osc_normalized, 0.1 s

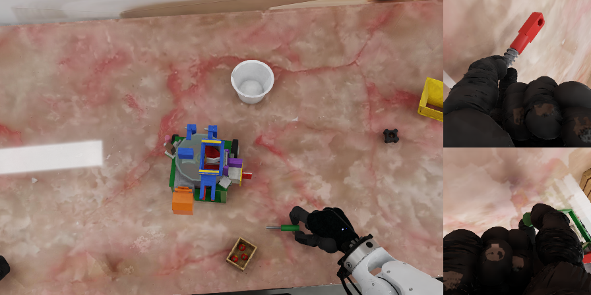R 310 -199 40, 6 86 -50, -100 7 1, 11, tips 18 -133 194, 12 -158 193, 8 -122 129, 21 -120 123, 32 -118 111. L 297 461 32, 27 3 -96, 42 -90 9, 7, tips 1 132 184, -4 156 186, -1 122 126, 9 123 120, 18 125 100. Camera 79 -20 1214, 34 -3 -94, -9 -100 0

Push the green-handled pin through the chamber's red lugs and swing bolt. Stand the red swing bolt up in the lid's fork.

[0.002, 0.001, 0.012, 0.000, 0.000, 0.000, 0.95, 0.000, 0.000, 0.000, 0.000, 0.000, 0.000, 0.000, 0.000, 0.000, 0.000, 0.000, 0.000, 0.000, 0.000, 0.000, 0.003, 0.007, 0.013, -0.001, -0.004, 0.002, 1.00, 0.000, 0.000, 0.000, 0.000, 0.000, 0.000, 0.000, 0.000, 0.000, 0.000, 0.000, 0.000, 0.000, 0.000, 0.000]
